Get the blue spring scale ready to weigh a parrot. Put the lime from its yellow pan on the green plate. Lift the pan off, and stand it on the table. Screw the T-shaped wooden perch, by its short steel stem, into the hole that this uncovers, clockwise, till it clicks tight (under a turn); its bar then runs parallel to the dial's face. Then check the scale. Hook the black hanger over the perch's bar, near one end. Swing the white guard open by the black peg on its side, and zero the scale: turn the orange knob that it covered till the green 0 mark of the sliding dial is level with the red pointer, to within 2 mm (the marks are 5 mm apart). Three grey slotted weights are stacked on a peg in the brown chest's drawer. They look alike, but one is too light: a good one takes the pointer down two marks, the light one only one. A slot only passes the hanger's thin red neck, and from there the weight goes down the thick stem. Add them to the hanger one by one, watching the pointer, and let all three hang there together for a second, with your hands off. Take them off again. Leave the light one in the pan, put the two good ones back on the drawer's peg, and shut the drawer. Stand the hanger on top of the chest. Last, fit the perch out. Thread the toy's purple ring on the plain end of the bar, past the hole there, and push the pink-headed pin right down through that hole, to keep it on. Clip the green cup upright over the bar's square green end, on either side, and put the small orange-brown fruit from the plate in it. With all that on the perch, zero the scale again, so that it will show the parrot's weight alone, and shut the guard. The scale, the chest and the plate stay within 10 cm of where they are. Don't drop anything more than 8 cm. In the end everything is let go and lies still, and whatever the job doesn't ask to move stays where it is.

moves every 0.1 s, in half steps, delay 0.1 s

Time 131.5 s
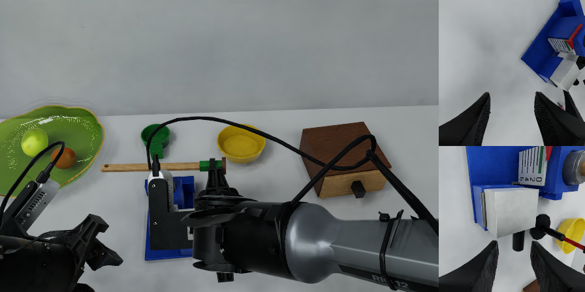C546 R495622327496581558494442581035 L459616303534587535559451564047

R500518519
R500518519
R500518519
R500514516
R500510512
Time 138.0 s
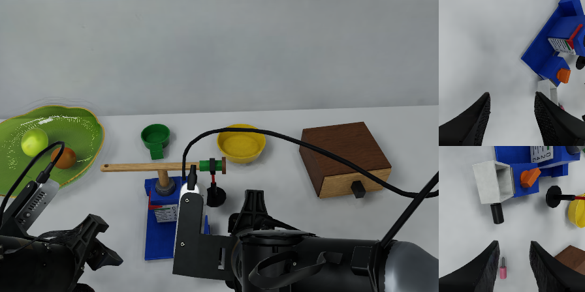C546 R506615314492583555514446583033 L459616303534587535559451564047

R620470557476556541505
R619482559474562543500
R614502558477572542500
R610516558478578541500
R601530557479584539500
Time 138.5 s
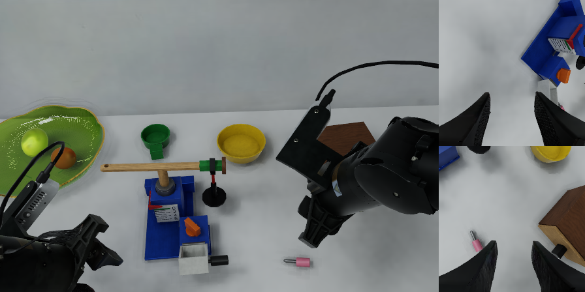C546 R532610328491589545563470572037 L459616303534587535559451564047

R598542558480586537500
R598550558481590535500
R597550560482590534500
R562532541489562522500
R525512524496532514500
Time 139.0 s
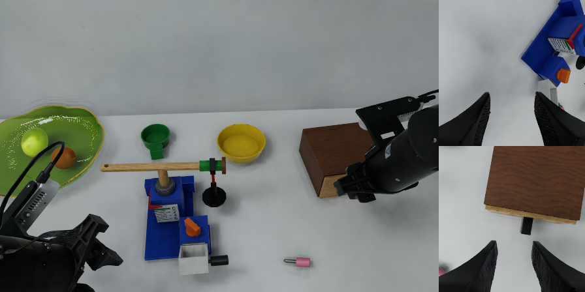C546 R553619340496593537597495523037 L459616303534587535559451564047

R501500510500510507500
R496498507
R495498504
R495498504
R495498504
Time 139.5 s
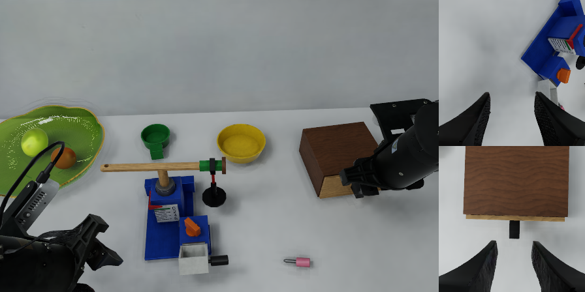C546 R556620342496593536599499514037 L459616303534587535559451564047

R495498504
R495498504
R495498504
R496498502
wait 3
L514496511511530521500
L532490521523562539500
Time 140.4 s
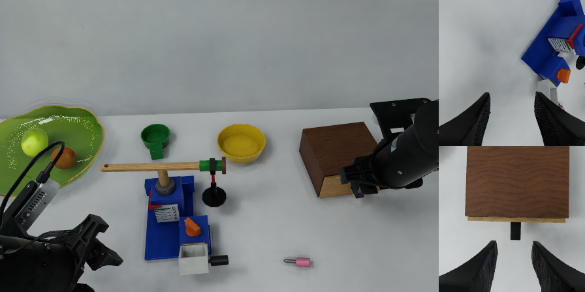C546 R555620342495593537599500514037 L460616303534587535560451563047

L542486532531586553496
L543484537534594560500
L543484537533598562494
L543484537530600562500
L541488533526602562495
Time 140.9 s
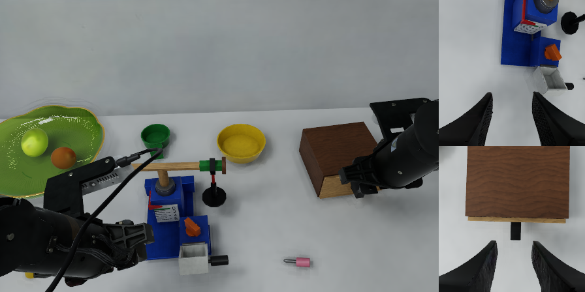C546 R555620342495593537599500514037 L467613309524590536596472508041

L538492530522604564500
L536498526519606562495
L533500527517606561500
L530502525515606560500
L529504522514606559500
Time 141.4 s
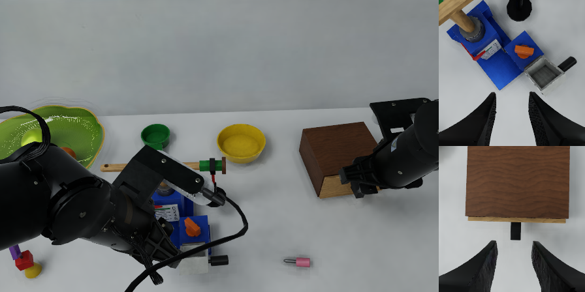C546 R555620342495593537599500514037 L474612315513592536578513439034

L527508521511608560500
L525510520509610559500
R500508504 L523512520507610558495
R499514506 L522514518506610557495
R498530511 L522514518504610556500
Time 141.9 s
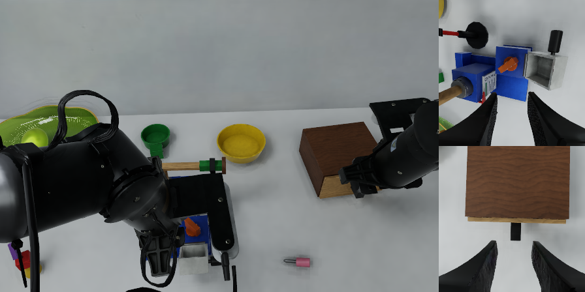C546 R555620343495593537599500514037 L480614320505594535507535406031

R498542515 L522514518502610555500
R497552517 L521514519501610554500
R497556517 L521516519500610556500
R498540508 L515528518501582542500
R498522499 L508540518499556530500
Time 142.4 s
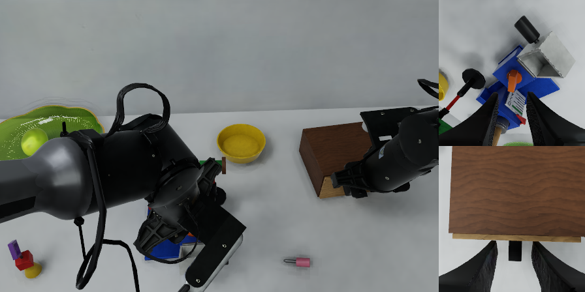C546 R555628346495593537599500514037 L484616324500594534431525432029

R498510496 L503546518500526516500
R498506496 L502546520500512507500
R498506496 L503530518
R498506496 L500516512
R498506496 L497508505
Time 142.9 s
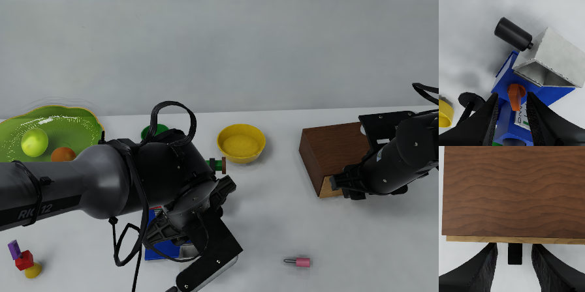C546 R555629347495593537599500514037 L485624327497594533419517444029

R498506496 L498506503
R499504497 L496506502
R499504497 L496506502
L496506502
L496506502
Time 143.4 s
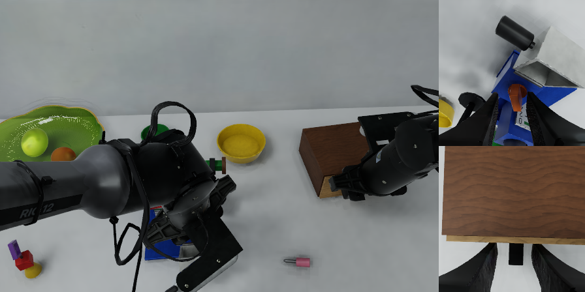C546 R554630347495593537599500514037 L485624327497594534419518445029

L496506502
L496506502
L497504501
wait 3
R501500498500500500495 L500502500500500500495
R501500498500500500495 L500502500500500500495
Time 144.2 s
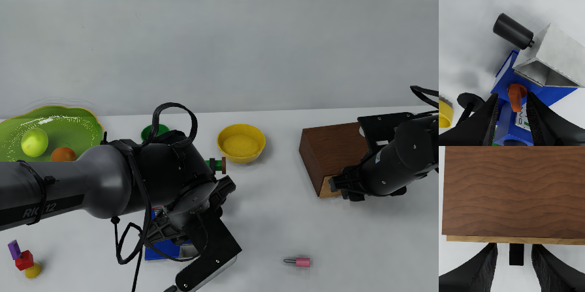C546 R554630347495593537599500514037 L485624327497594534418517445028

R501500498500500500492 L500502500500500500492
R501500498498502499492 L500502500500500500492
R501500498498502499492 L498502499500500500492
R501500498500502500492 L500500500500500500492
R501500498500502500492 L500500500500500500493
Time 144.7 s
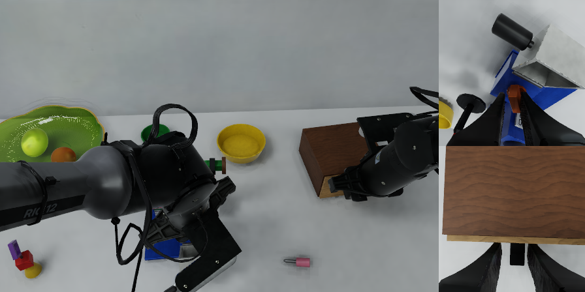C546 R554630346495593537599500514027 L485625327497594534418517445015

R501500498498502499492 L500498500500500500494
R500500500498502499492 L500498500500500500495
R503498499500500500492 L500498500500500500495
R503498499500500500492 L502498501500500500495
R502498501498500499493 L502498501500500500506
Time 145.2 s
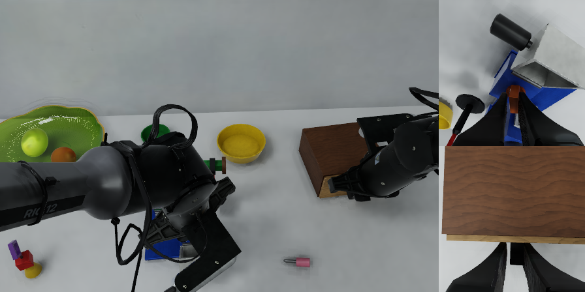C546 R554630346495593537599500514015 L485625327497594534418517445011

R500498500498500499494
R500498500500500500495
R500498500500500500495
R504500477498500499506 L500498500501476491500
R506500455 L500498500501452482500
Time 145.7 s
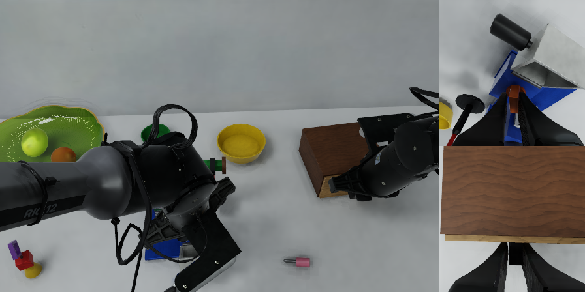C546 R554630346495593537599500514014 L485625327497594534418517445011

R510500436 L500498500502432473500
R512500428 L502498501501422470500
R513502427 L502498501502420469500
R513502427 L502498501502420469500
R511502430 L502498501501420468500
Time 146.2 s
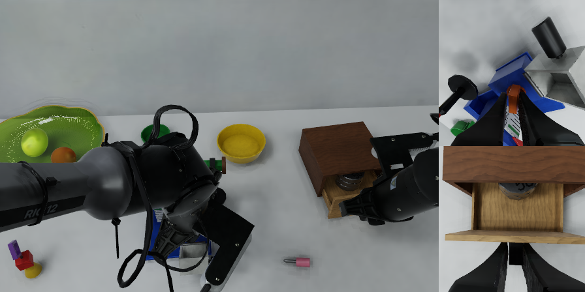C546 R556630334495593537599500514014 L485625327496594534452528417012

R511502434 L502498501502420469500
R508500447 L502498501503420467506
R508500458 L502498501503420467500
R506500474 L503498502503420467500
R505500484 L503498502503420467500
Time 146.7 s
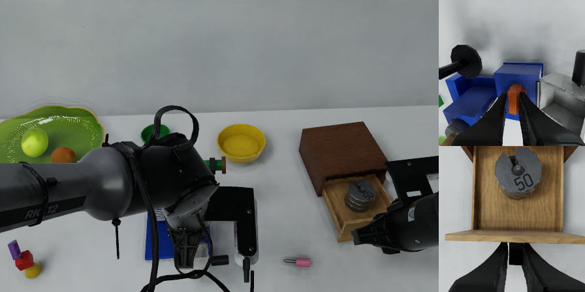C546 R558630324495593538599500514014 L484625326495594533506534406013

R503500490 L503498502503420467500
R502500492 L503498502503422467500
R502500492 L503498502502446478500
R501500494 L503500502501470487500
R501500494 L502500501500488493500
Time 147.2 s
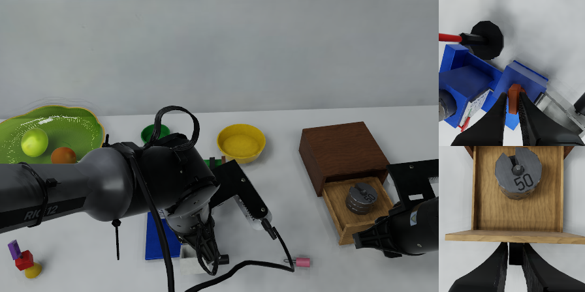C546 R558630323495593538599500514014 L485625326495594533553531421012

R503500495 L502500501500494496500
R503500495 L503500502500496496500
R503500495 L502500504500496496500
R503500495 L502500501500496496500
R503500495 L502500501500496496500
R503500495 L501500503500496496500
R502500497 L501500503500496496500
L502500501
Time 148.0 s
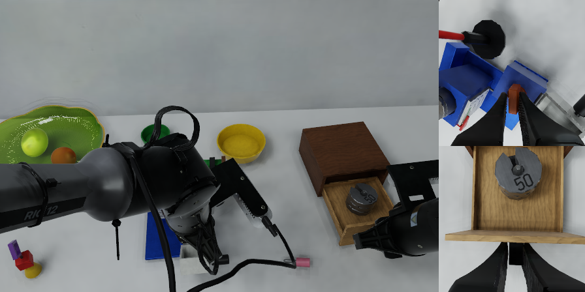C546 R558630323495593538599500514014 L485625326495594533554531422012

L502500504500496496500
L502500501
R501500498498502499518 L501500503500496496514
R501500498498502499518 L501500503500496496512
R500500500500500500512 L502500501500496496506
R498498503
